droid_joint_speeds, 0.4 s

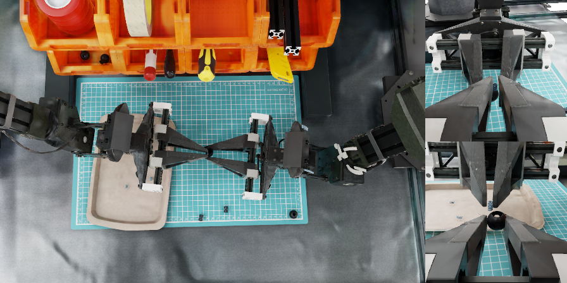R joints 21 33 51 30 -84 -3, -61 -32 72, 14 99 -1, 99 -14 0, 13. L joints -8 27 46 -1 -71 1, -63 -10 94, -13 -99 -3, -99 13 0, 2. Camera -176 -5 800, 18 -4 -98, -3 -100 3

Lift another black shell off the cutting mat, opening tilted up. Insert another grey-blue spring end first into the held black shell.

[0.00, 0.00, 0.00, 0.00, 0.00, 0.00, 1.00, -0.01, 0.00, 0.00, -0.03, 0.01, 0.01, 1.00]
